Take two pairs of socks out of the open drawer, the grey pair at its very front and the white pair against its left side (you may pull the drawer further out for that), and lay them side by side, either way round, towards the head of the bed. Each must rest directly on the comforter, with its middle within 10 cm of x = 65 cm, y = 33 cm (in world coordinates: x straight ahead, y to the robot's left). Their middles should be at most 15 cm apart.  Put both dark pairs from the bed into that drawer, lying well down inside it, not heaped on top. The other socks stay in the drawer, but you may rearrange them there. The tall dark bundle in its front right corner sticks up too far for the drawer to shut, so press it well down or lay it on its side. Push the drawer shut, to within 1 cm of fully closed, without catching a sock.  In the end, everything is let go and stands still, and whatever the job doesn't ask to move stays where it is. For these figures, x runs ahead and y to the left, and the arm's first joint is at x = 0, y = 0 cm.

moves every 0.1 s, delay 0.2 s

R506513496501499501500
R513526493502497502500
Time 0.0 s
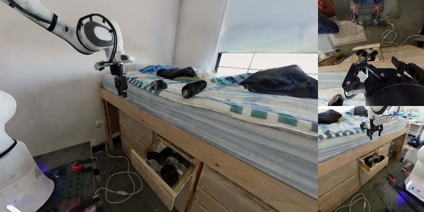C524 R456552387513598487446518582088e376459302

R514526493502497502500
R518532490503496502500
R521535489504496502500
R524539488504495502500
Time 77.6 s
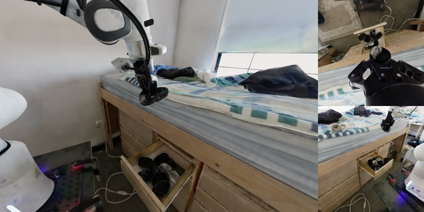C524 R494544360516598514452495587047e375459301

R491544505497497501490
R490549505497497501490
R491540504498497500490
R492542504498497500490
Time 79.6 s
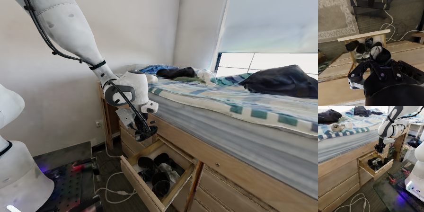C524 R484602370505599509443495582047e409460317

R499540511502498499490
R501544515503498498490
R501537513503498498490
R505538516506498496490
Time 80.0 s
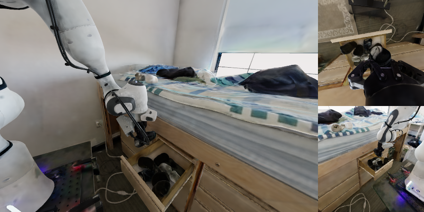C524 R483614372504599510442494581047e418464322

R511537520509499494490
R514539523512500492490
R512531517509500494490
R514533517510500494490
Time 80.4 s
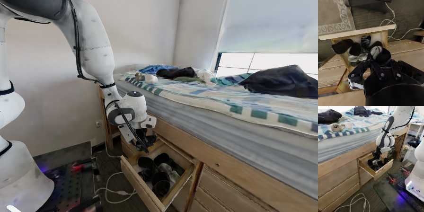C524 R485625377509598516441492580047e429471326

R517533521512501492490
R519535525515501490490
R513527520512500493490
R513530522512500494490
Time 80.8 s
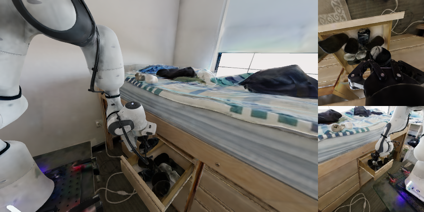C524 R490634381516596524441490580047e442480328

R516529525512500494490
R518529528512499494490
R518533530512499495490
R519535531512499497490
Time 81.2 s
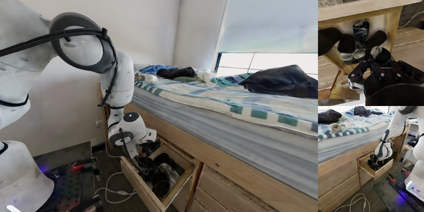C524 R494644385523592532441486580047e454494328

R517529528510500498490
R518529528510500498490
R519528530509500499490
R515520527509499499490
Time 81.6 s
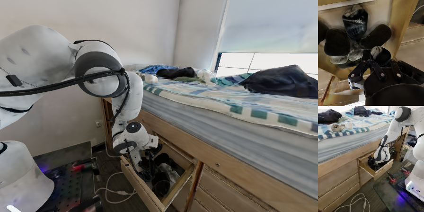C524 R499656391525589538441482579047e462508328

R516523528509499499490
R516529527509500500490
R511525522507500501490
R510520521506500501490
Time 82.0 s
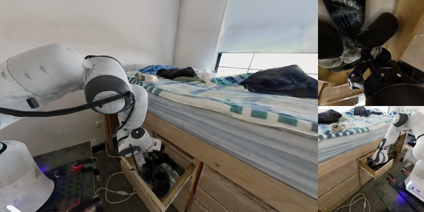C524 R504664397526587542441479578047e466519328

R509515520505499500490
R508512519504499500490
R506511519504498500490
R504505517504498500520
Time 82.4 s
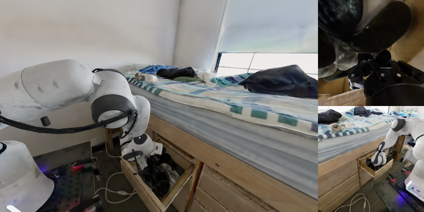C524 R506672400526586544442477578047e468529328

R502499515504498500520
R500498513503498500520
R498496511503498501513
R498495511503498501505
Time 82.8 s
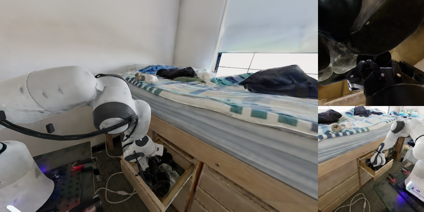C524 R508675402526585545442476578057e468533329

R498493511503498501500
R498493508
R499495504
R499497500
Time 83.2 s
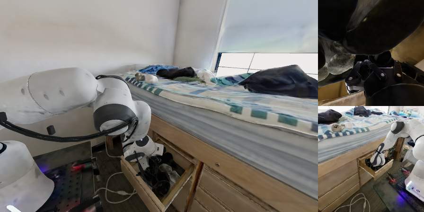C524 R508675404525585547441475577067e468534328

R499499498
R498499498
R497500499
R493490494499501500500
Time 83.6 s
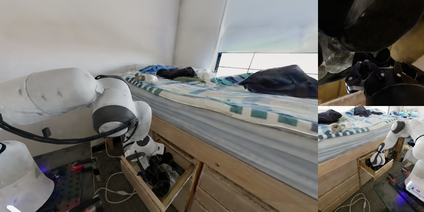C524 R509674405525584548441474576067e469533327

R491479489
R488463479497500500500
R487449471496500500500
R485439465495500500500
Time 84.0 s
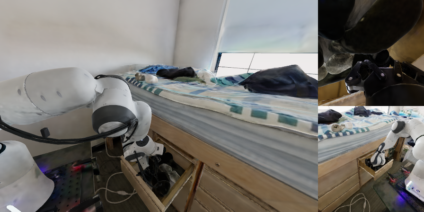C524 R507673404524584548441474576067e469532326

R483434462495501500500
R482440464495501501500
R482447467495501501500
R486463475496501501500
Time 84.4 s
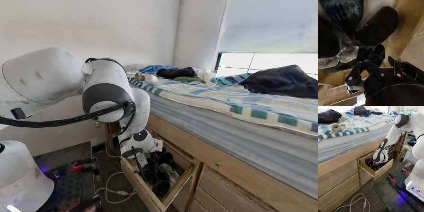C524 R504660398524585547440475576067e467518323

R489477482496501501500
R493486488497502501500
R496491492498502501500
R499493494
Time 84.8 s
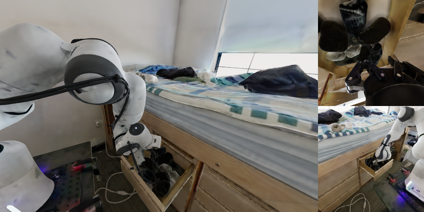C524 R501651392523586545439477576067e464507320

R501493494
R501493495
R501495495
R500497497
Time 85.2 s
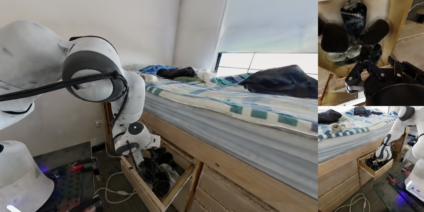C524 R500650391523587544440477577067e463506320

hold
hold
R500502502
R500502502
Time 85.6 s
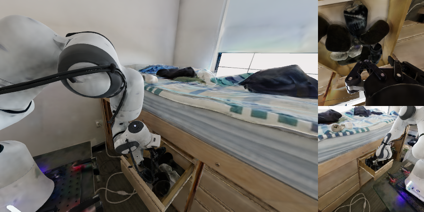C524 R500648390523587543441477577067e462503320

R501502502
R501502502
R502502501
R502502500
R503502500
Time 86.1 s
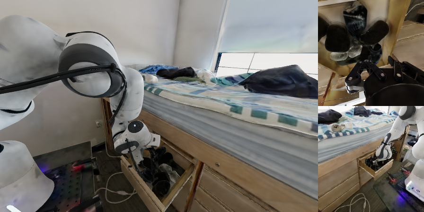C524 R500648390523587543441477577067e462503320

R503502500
R502501501
R502501501
R501501502
hold
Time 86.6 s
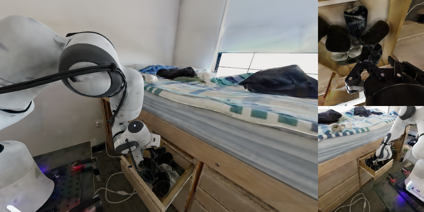C524 R500649390523587543441478578067e462503321

hold
hold
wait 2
R499494488495500502490
R498487476490500504490
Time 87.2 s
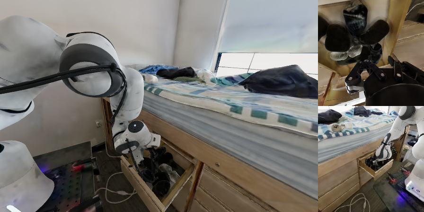C524 R500649390523587543441478577067e462503321

R497476461483500506479
R495463450479500508486
R494457445479499508473
R493456445480500508482
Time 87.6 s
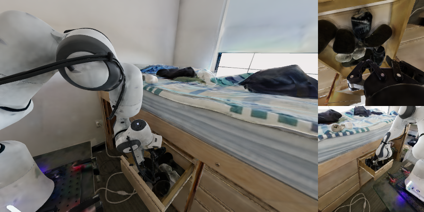C524 R501649384519592535442482580050e459499323

R492460445482500507485
R497471445486501507481
R501480447489501506490
R506487447492501506491
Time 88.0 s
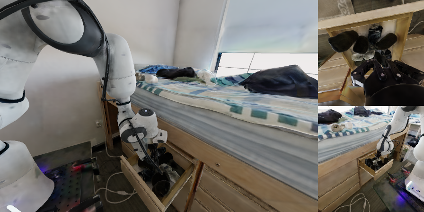C524 R503639370513598516443494582026e447484326

R503492459494500504500
R507495462496498504492
R512497462496498504492
R518498457497497504494
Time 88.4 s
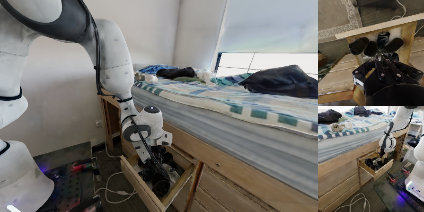C524 R506636357509599508447498585015e443480324

R516498464497497504500
R517501463497497504492
R518505462497497504492
R519509461497496504495
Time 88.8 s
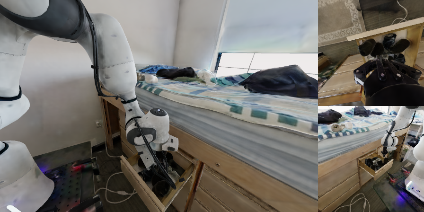C524 R511635347506600505448499586007e445480321

R514523469498496503500
R509537478499496503500
R502540489499496502500
R500538495500496501500
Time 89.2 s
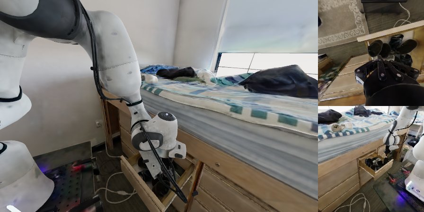C524 R516637338504600503449500586000e447482318

R501532498500496500500
R501527498500496500500
R502524498500496499500
R501523498500496499500
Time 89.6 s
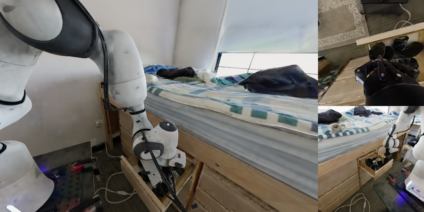C524 R516646337502600502449499586000e453488318

R498526498500496499500
R497529497500496500500
R496530497500496500500
R497531497500496500500
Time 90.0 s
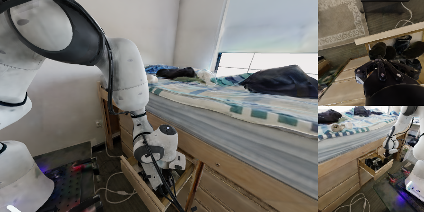C524 R517650337502600503449499586000e455491319

R497531497500496500500
R496532497500496500500
R496532497500496500500
R497533496500497500500
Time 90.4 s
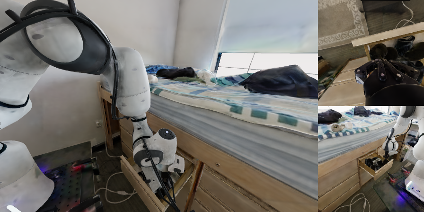C524 R516655338502600503448499586000e458495320

R498528494
R499523494
R499519493
R497518493
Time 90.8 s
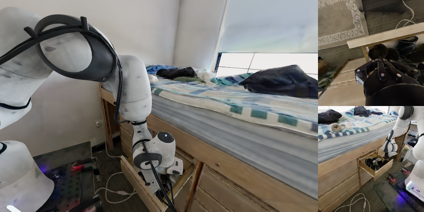C524 R516660338502600503448499585000e460498320

R497518493
R497518493
R497504493
R496490493
R496469493
R495450492
R492441492499497501500
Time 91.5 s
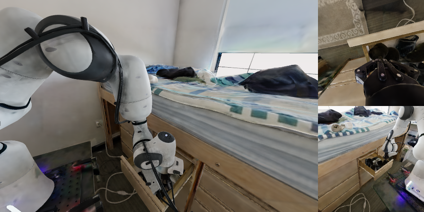C524 R517659339503600503448499585000e459498320

R489438491499497502500
R485454491499497502500
R483472491499497502500
R483487491500498502500
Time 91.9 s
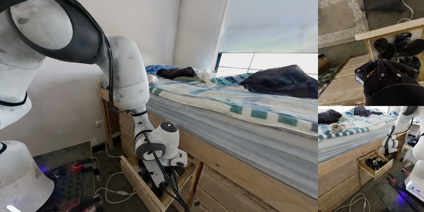C524 R519646339504600503448500585000e454490319

R484496492500498502500
R486498492500498502500
R488497493500498502500
R491496495
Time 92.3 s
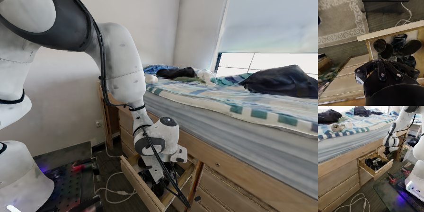C524 R518641338504600502448500585000e450485318

R494495497
R497496500
R498497501
hold
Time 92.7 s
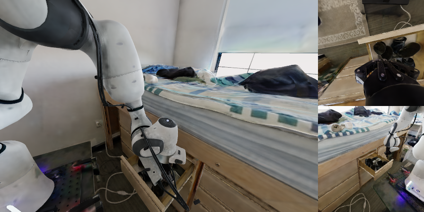C524 R515641336502600503447499585000e450484317

hold
R501502500
R501502499
R502502500
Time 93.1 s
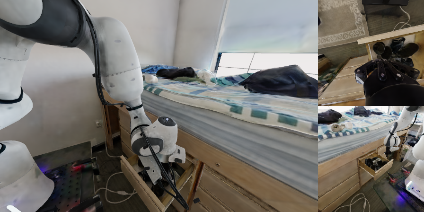C524 R515640337502600503446499584000e449483316

R502502500
R502502500
R502502500
R502502500
R487501496500501500500
R472501493499503501500
R469500492499504501500
R463497491500505500500
R459493490500507499500
R454491489500509499500
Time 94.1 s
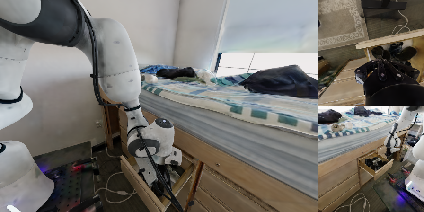C524 R509642335499600502446498584000e449483316

R461491491500508498500
R460492491500509498500
R459495492500509498500
R454497492500510499500
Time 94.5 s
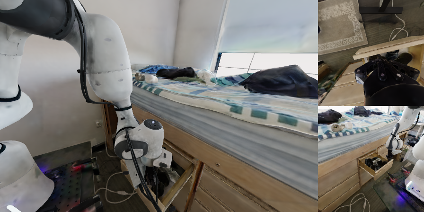C524 R497642333497600502449497586000e446480315

R464497494500509498500
R472509500500507498500
R480520506500506497500
R484528509500506497500
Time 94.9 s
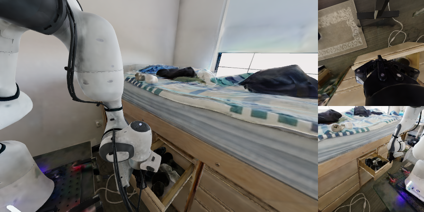C524 R485643330496600501453497588000e444478315

R488540512499506498500
R492548512499505498500
R498546511499505498500
R508539512499504497500
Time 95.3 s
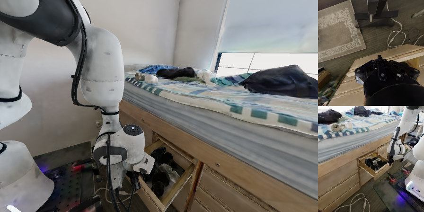C524 R478650332496600502455497589000e447482318

R516531514499504497500
R521520514499504497500
R522513514499504496500
R521508512499504497500
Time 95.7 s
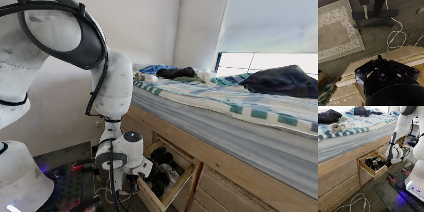C524 R477659336496600502455496589000e454491323

R519506511499504497500
R521507514501505497500
R525509518502505495500
R531512525504505493500
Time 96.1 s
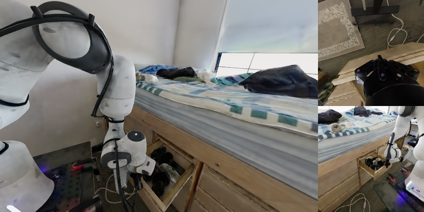C524 R481661340498600503455497589000e455493325

R536514531506505492500
R539516535508505491500
R540518537509505490500
R540520537510505490500
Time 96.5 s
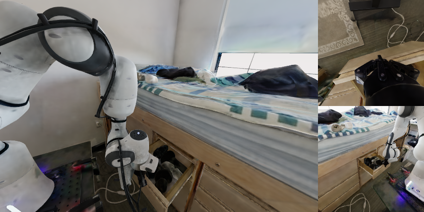C524 R487661345502600505455496589000e456495325

R540520537510504490500
R500500500500500500500
R500500500500500500500
R494500494
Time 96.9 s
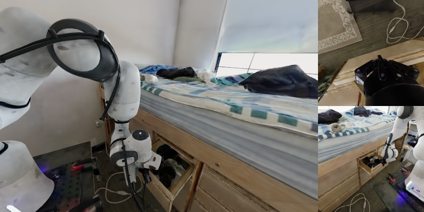C524 R493662351507599510455494589000e458497325

R496499495
R497498495
R498498495
R498500495500500499500
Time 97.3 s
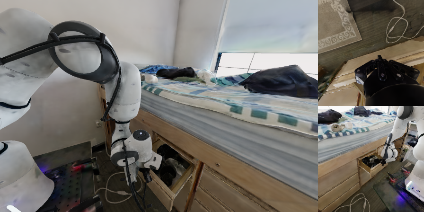C524 R493662351506599510455493589000e458498325

R499502496502501497500
R501504497503502495500
R502506498504502494500
R502509500505502494500
R502511502506502494500
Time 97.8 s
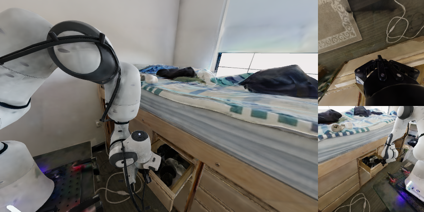C524 R493662350508599511456494589000e459499324

R503510505506503494500
R504510506506503494500
R507507510505502496500
R510505513504501497500
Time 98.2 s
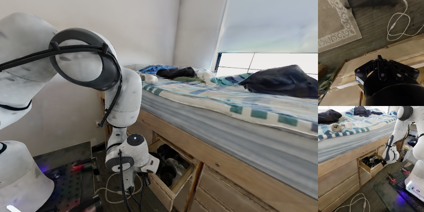C524 R493664349512598514457493590000e461501322

R514504516503501498500
R517504517503501498500
R518506519502501498500
R520507521
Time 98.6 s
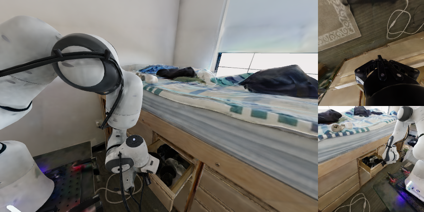C524 R494665351514598516456492590000e462503322

R524508525
R526509528502502498500
R528510530504503497500
R529511531505503496500
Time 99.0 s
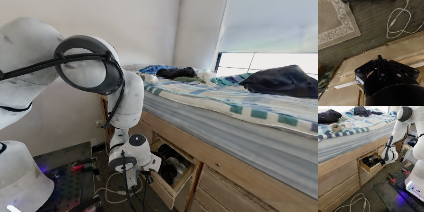C524 R497665353514598516455492589000e462504322

R529513532506504495500
R529513532507504494500
R529513532507504494500
R530512533508504493500
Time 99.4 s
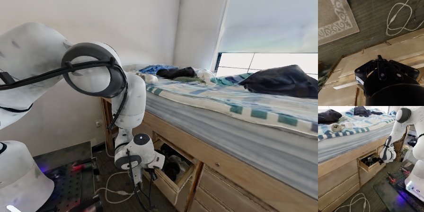C524 R503666359516597519455491589000e463507324

R531512534509504492500
R532511534509504492500
R532511534510504492500
R532511533510504492500
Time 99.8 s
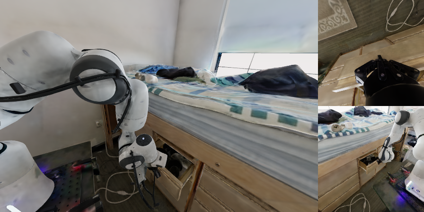C524 R509668365520595522454489588000e465511324

R532510533510504492500
R531510532510504492500
R531510532510504492500
R531510532510504492500
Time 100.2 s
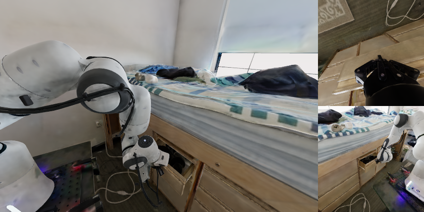C524 R515670371526593527454487588000e467517324

R531510532510504493500
R531510532510504493500
R531509532510503493500
R531509532510504492500
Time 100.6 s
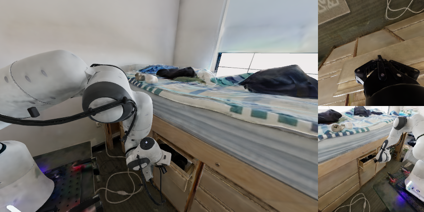C524 R521672377530590532453485587000e468523324

R531509532510504492500
R531509532510504492500
R529510530509504493500
R527509527508504494500
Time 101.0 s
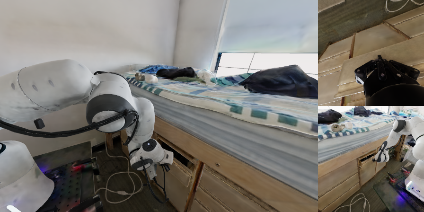C524 R527673383535586536452483586000e469529324

R521507522507504495500
R519506520507504496500
R517505519506503496500
R516504518506503496500
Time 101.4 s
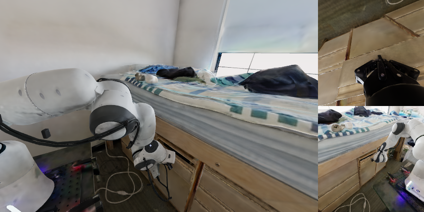C524 R532674388538584539452481586000e469535325

R513503516505503497500
R513503515505503497500
R512504515505503497500
R513504516505503497500
